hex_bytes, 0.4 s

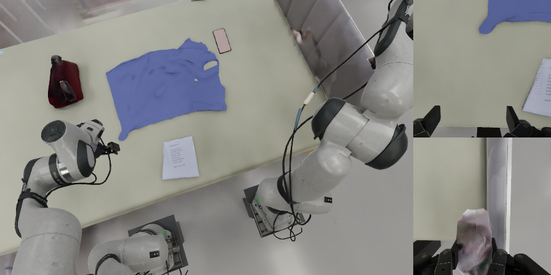R 687 822 531, -3 100 0, 95 3 31, 43. L -421 971 190, 1 100 0, 95 -1 33, 89. Camera 1226, 0 96 27, 100 0 0

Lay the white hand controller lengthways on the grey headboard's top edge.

80180C8047F2804808F8E800800800800800800000
